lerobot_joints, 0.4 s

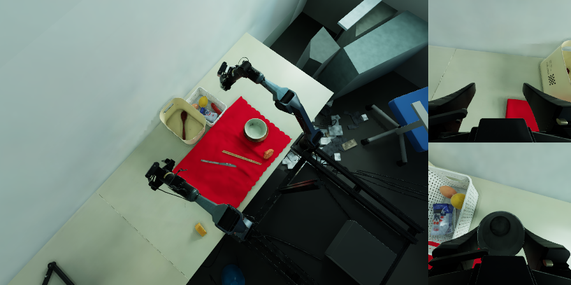R joints 2 141 -136 5 67 -14, 582 -270 126, 40 9 -91, 25 -97 1, 72. L joints 7 109 -84 0 31 0, 505 363 202, 66 9 -74, 13 -99 -1, 100. Camera 195 311 1376, 16 -20 -97, -77 -64 1
{"right_j1.pos": 1.7, "right_j2.pos": 141.5, "right_j3.pos": -135.5, "right_j4.pos": 4.7, "right_j5.pos": 66.6, "right_j6.pos": -13.9, "right_grip.pos": 72, "left_j1.pos": 7.4, "left_j2.pos": 108.5, "left_j3.pos": -83.9, "left_j4.pos": 0.0, "left_j5.pos": 31.1, "left_j6.pos": -0.2, "left_grip.pos": 100}

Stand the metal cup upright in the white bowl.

{"right_j1.pos": 3.2, "right_j2.pos": 133.5, "right_j3.pos": -124.8, "right_j4.pos": 4.1, "right_j5.pos": 64.4, "right_j6.pos": -12.4, "right_grip.pos": 32, "left_j1.pos": 7.4, "left_j2.pos": 108.5, "left_j3.pos": -83.9, "left_j4.pos": 0.0, "left_j5.pos": 31.1, "left_j6.pos": -0.2, "left_grip.pos": 100}
